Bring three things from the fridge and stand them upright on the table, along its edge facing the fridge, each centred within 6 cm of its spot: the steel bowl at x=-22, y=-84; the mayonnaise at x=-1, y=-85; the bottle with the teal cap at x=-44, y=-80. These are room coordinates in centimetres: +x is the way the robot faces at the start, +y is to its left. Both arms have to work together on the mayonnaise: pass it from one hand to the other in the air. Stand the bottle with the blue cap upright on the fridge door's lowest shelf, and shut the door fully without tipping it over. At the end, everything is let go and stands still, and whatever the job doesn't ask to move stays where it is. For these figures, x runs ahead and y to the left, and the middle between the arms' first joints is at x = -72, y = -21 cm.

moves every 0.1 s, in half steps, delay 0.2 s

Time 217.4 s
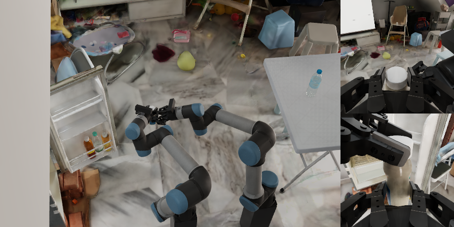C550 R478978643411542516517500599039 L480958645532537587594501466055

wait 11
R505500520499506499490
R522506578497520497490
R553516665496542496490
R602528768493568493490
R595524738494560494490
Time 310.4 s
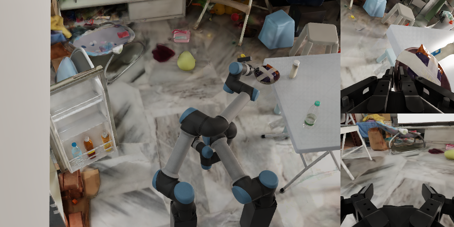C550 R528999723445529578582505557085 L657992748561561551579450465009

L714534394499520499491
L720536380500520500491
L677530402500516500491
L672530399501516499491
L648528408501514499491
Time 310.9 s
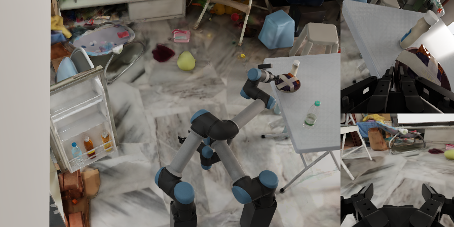C550 R528999723445529578582505557085 L688996733566561544575450457009

L618522423500510500491
L583518445500506500491
L553512466
L530510482
L517508492
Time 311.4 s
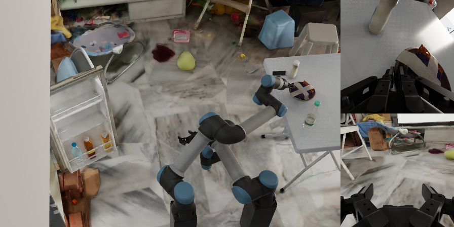C550 R528999723445529578582505557085 L703998723568561541572450453009

L510506496
L509506497
L507504499
L504504499
hold
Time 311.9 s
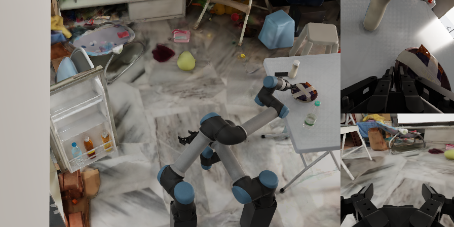C550 R528999723445529578582505557085 L705999722568561541572450453009

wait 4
L499502501
L499506501
L499514501
L500522500
L499530501
L499534501
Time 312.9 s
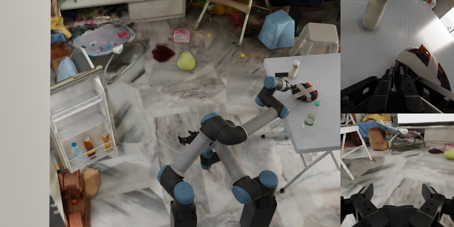C550 R528999723445529578582505557085 L705999722568561541572450453009

L500532500
L500530500
L500526500
L499522501
L499518501
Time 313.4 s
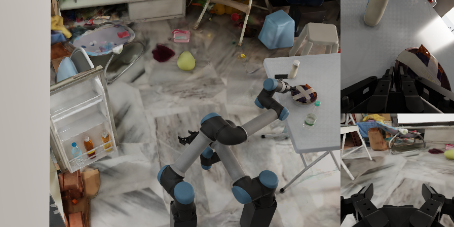C550 R528999723445529578582505557085 L705999722568560541572450453009

L499516501
L500514500
L500510500
L500506500500502500514
L499504501500502500514
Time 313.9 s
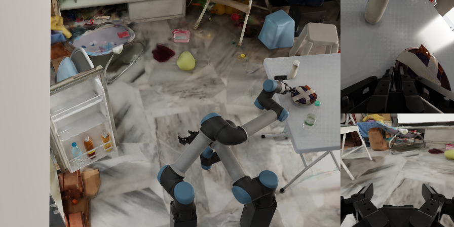C550 R528999723445529578582505557085 L705999722568560541572450453009

L499502501500502500514
L499500501500500500514
L496496501500500500507
L493494501
L487484501
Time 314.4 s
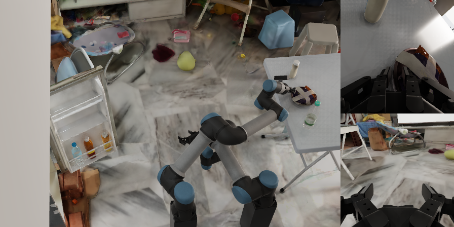C550 R528999723445529578582505557085 L705999722569560540572450452023

L480474500
L475464499
L470456498
L469454499
L468452498
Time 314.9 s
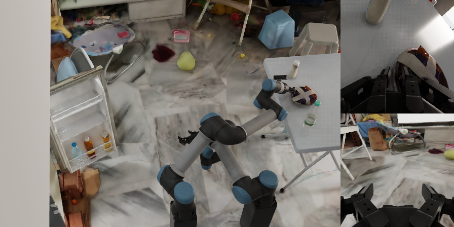C550 R528999723445529578582505557085 L703999722569561540572450453023

L468450498
L468450498
L468448498
L468448498
L473458498
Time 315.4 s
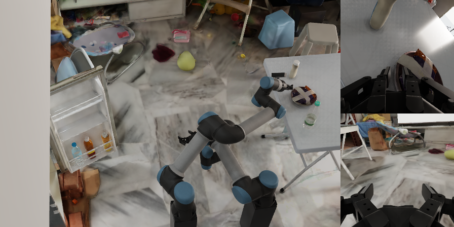C550 R528999723445529578582505557085 L699999722569561540572450453023

L482468498
L487478498
L490484498
L493486498
L494488500
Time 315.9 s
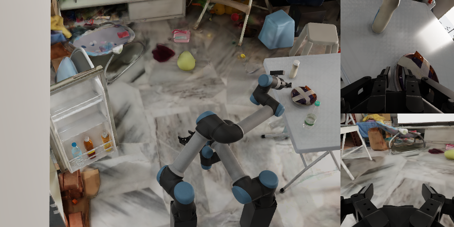C550 R528999723445529578582505557085 L696995722569561540572450453023

L496488498
L497492500
L499494499
hold
hold
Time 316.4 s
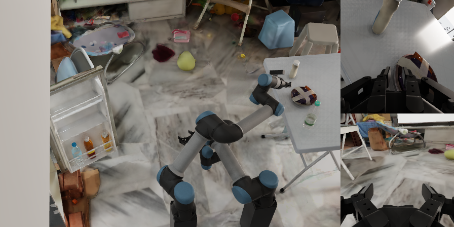C550 R528999723445529578582505557085 L695993721569560540572450452023

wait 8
L487500512500498500500
L450490546501492501500
L385474597504482504500
L302454654507472507500
L320454636507474507500
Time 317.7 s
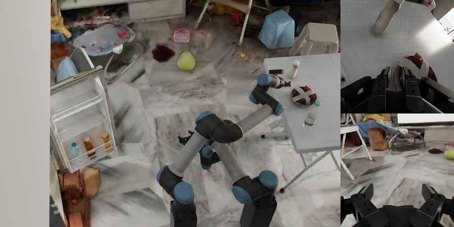C550 R528999723445529578582505557085 L690993726567561543574450455023

L247436673508464509500
L301446630507472507500
L214428664510462510500
L270440624507470507500
L324452591506478506500
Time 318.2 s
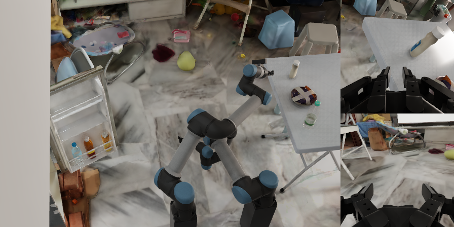C550 R528999723445529578582505557085 L657986750556562555583455466023

L234436616507468510500
L286446589505474509500
L152420620507458513500
L215432593505466511500
L278446566505474509500
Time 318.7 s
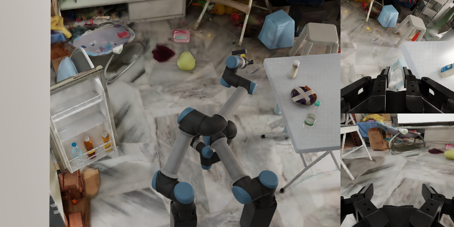C550 R528999723445529578582505557085 L626980764545563563588460476023

L176426570505462511500
L241440551504470510500
L290450538504474507500
L173428534504462513500
L235440521504468510500
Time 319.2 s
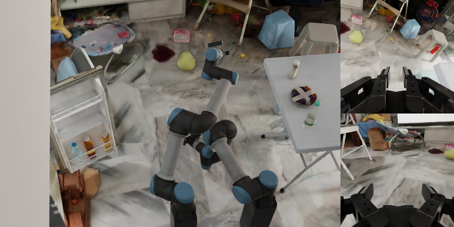C550 R528999723445529578582505557085 L581971776529563572594466493023

L283448514503474509500
L166426496503460514500
L231438492503468511500
L281448491501474510500
L170428459501462516500
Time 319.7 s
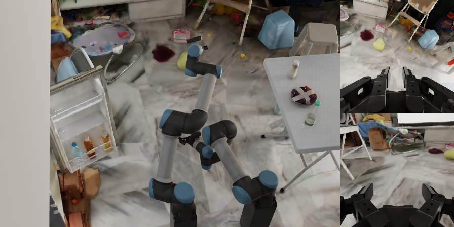C550 R528999723445529578582505557085 L540963779512564576595472509023

L233440462500470511500
L284450466501476510500
L182428423500462514500
L247440433500468511500
L295450442500474508500
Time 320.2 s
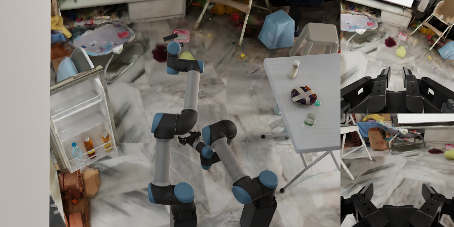C550 R528999723445529578582505557085 L505957775498564577595477522023

L201432391498462513500
L264444407498470510500
L309452422498476510500
L230434366495464513500
L287446388497472511500
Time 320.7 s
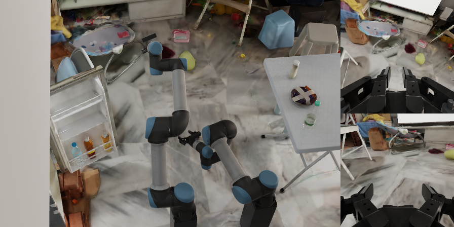C550 R528999723445529578582505557085 L464949762480565574590483539023

L200426320494458514500
L263440351497466511500
L324452383497474508500
L286442337494468511500
L339452369497474508500
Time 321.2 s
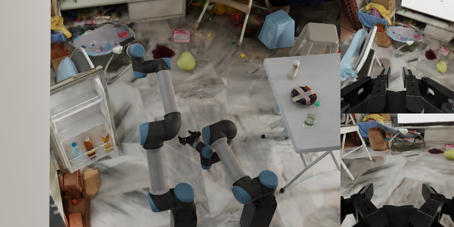C550 R528999723445529578582505557085 L428941742464565567583489555023

L286438312494466511500
L335450348496472510500
L313442311493468510500
L362454353494476508500
L356452333494474508500
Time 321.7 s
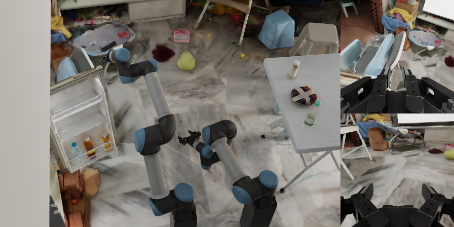C550 R528999723445529578582505557085 L403935721453565560575495566023

L369454337494474508500
L391460358496478507500
L424468395496484504500
L455476433499490501500
L477484461
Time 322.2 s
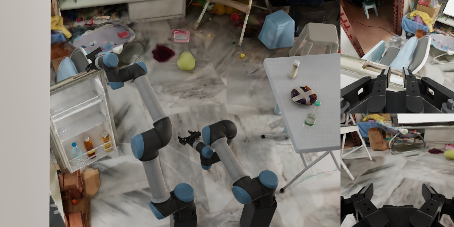C550 R528999723445529578582505557085 L383929698443565550566500575023

L488488479
L495490489
L497490491
L500492494
L500494497
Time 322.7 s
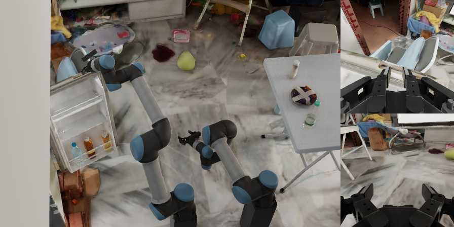C550 R528999723445529578582505557085 L380929694442565549564500576023

L501496499
hold
hold
hold
hold
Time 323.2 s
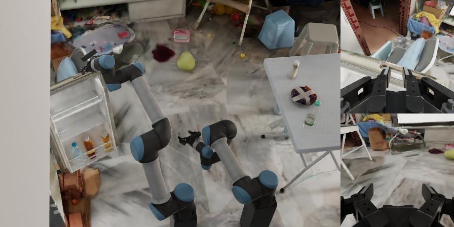C550 R528999723445529578582505557085 L380927694442565549564500576023

hold
L498506504499500501477
L496508507499500501477
L488516511500500500477
L484524515
L478534521500500500491
L474540522
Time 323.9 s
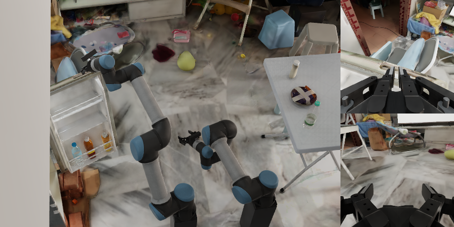C550 R528999723445529578582505557085 L380928694441564550564500576001

L471544525
L470546526
L470548526
L467548526
L468548525
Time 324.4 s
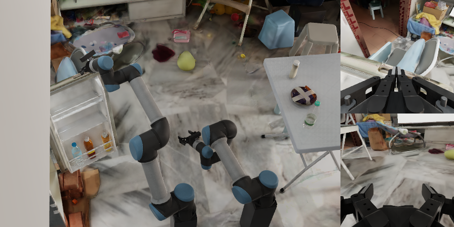C550 R528999723445529578582505557085 L377932697441564550564500576001

L468548525
L473546523
L477546519
L481546515
L486546511
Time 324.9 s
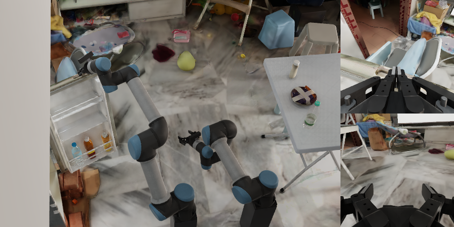C550 R528999723445529578582505557085 L373937700441564550564500576001

L490544510
L493540507
L496530501
L499520496
L506512486499496499499
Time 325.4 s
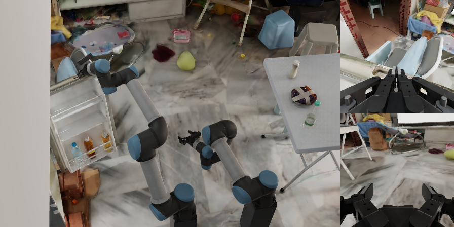C550 R528999723445529578582505557085 L372942701441564550564500576001

L512510478
L515510469497494500499
L516510462497492500499
L516510459497492500499
L516510456499492499499
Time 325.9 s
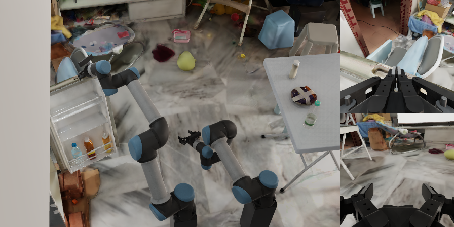C550 R528999723445529578582505557085 L373942698441564549563500577001

L518510455499492499499
L518510455499492499499
L518510455500492500499
L518510455499492501499
L517510454499492501499
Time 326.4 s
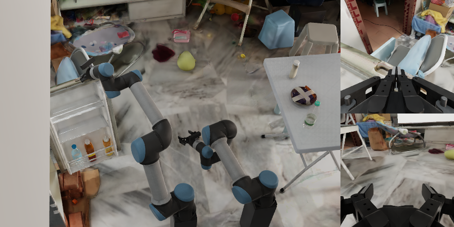C550 R528999723445529578582505557085 L377942691439564546560500580001

L515510452497492500499
L512510452499492499499
L512510452499492499499
L512510452499492499499
L511510451499492499499
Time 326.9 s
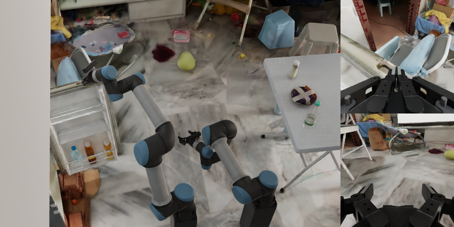C550 R528999723445529578582505557085 L379942684437564544557500582001

L511510451499492499499
L508510451499492499499
L508510451497492500499
L505510451497492500499
L504510449497492500499
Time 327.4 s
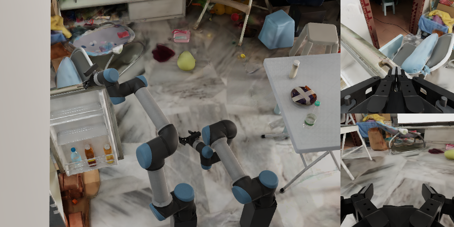C550 R528999723445529578582505557085 L381942677436564542554500584001

L502510448499492499499
L502510448499492499499
L502510448499492499499
L502510448499492499499
L501510449499492499499
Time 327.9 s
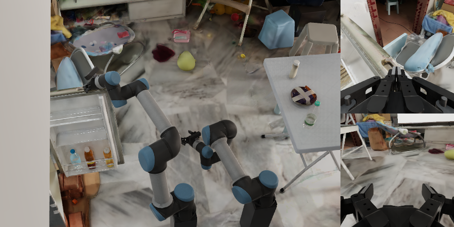C550 R528999723445529578582505557085 L383942670434564539551500586001

L498510449499492501499
L497508448499492501499
L495510449499492501499
L494510448499492499499
L494510448499492499499
